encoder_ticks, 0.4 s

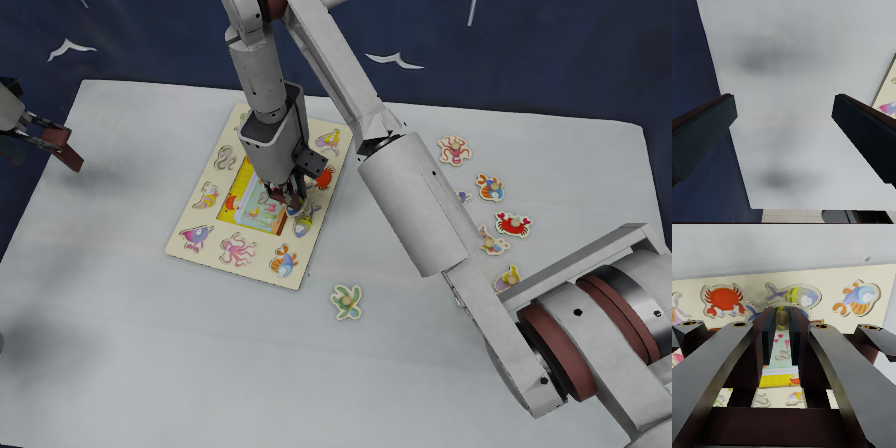R joints 154 -114 -119 -43 17 108 144, 489 62 52, -2 0 -100, -96 26 2, 12. L joints -115 -86 103 -113 -12 135 -18, 476 405 110, 1 1 -100, -2 -100 -1, 78. Camera 225 -63 585, 39 10 -91, 13 -99 -5
3798,749,696,1560,2246,3278,3690,12,743,1075,3221,767,1907,3584,1842,78

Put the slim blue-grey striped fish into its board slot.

3790,752,681,1556,2250,3276,3702,0,742,1073,3223,768,1907,3583,1841,78
